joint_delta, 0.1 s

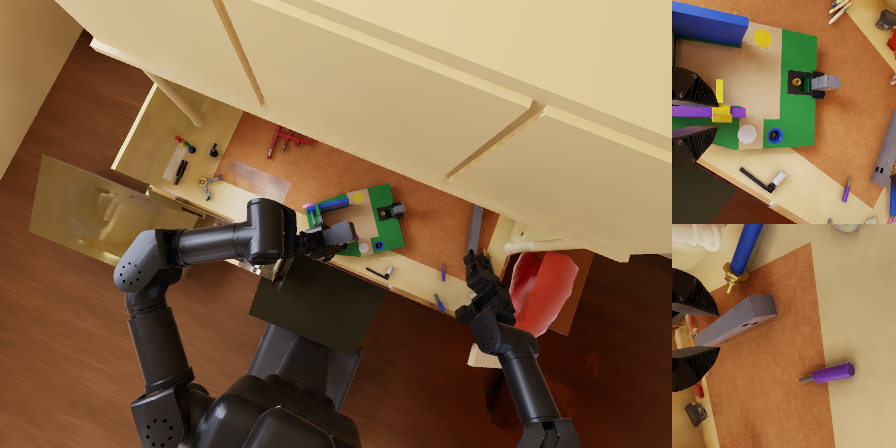R joints 56 -129 -24 -92 44 -4 11, 602 -359 72, 66 12 -75, 3 98 18, 29. L joints -96 42 -84 -103 107 68 17, 480 53 160, 28 -40 -87, -81 -58 1, 18. Camera 413 46 1126, 11 4 -99, 38 -93 0

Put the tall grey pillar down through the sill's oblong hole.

R500503511495560515489499 L500500500500500500500501
